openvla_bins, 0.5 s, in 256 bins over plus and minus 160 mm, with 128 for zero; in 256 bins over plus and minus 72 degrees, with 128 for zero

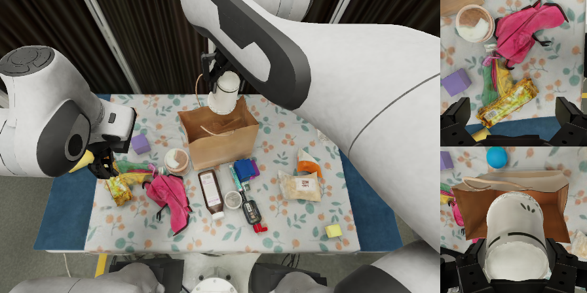R 17 -145 605, -12 55 82, 96 -14 24, 58. L -253 24 630, 1 42 91, -7 90 -42, 85. Camera 878, -1 -39 -92

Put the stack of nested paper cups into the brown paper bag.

126 131 127 128 128 128 174 128 128 128 128 128 128 255
